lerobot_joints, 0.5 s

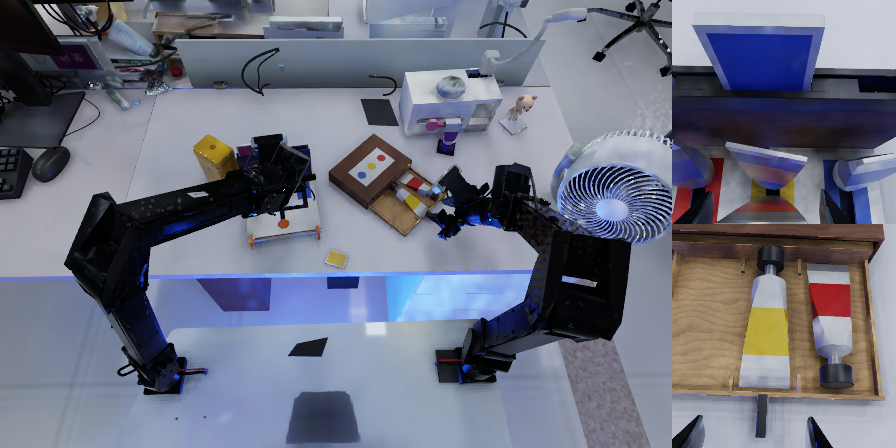R joints -14 84 41 -17 -37 -48, 330 -274 61, 49 49 -72, 70 -71 0, 49. L joints -39 102 68 -17 -34 -35, 403 94 100, 72 10 -69, 14 -99 1, 50. Camera -121 -16 832, 48 -2 -88, -3 -100 1
{"right_j1.pos": -13.6, "right_j2.pos": 83.7, "right_j3.pos": 41.0, "right_j4.pos": -16.6, "right_j5.pos": -36.8, "right_j6.pos": -47.6, "right_grip.pos": 56, "left_j1.pos": -39.1, "left_j2.pos": 102.3, "left_j3.pos": 68.5, "left_j4.pos": -16.9, "left_j5.pos": -33.9, "left_j6.pos": -34.9, "left_grip.pos": 57}

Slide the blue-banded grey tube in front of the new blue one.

{"right_j1.pos": -13.6, "right_j2.pos": 83.7, "right_j3.pos": 41.0, "right_j4.pos": -16.6, "right_j5.pos": -36.8, "right_j6.pos": -47.6, "right_grip.pos": 57, "left_j1.pos": -40.7, "left_j2.pos": 97.8, "left_j3.pos": 70.8, "left_j4.pos": -27.5, "left_j5.pos": -34.2, "left_j6.pos": -38.9, "left_grip.pos": 57}
